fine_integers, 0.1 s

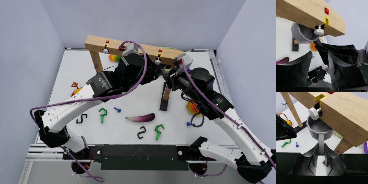R 265 -111 349, 81 54 -23, 55 -83 0, 14. L 246 -55 400, 76 -55 -35, -17 -69 71, 41. Camera -172 21 944, 51 -1 -86, 0 -100 1
26476,-11082,34880,-21196,-6387,-16794,1376,24603,-5537,40011,20813,2438,10686,4062

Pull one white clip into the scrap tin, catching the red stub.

27507,-11548,34966,-21555,-6312,-16751,0,25712,-5575,40077,20967,2462,10747,3970
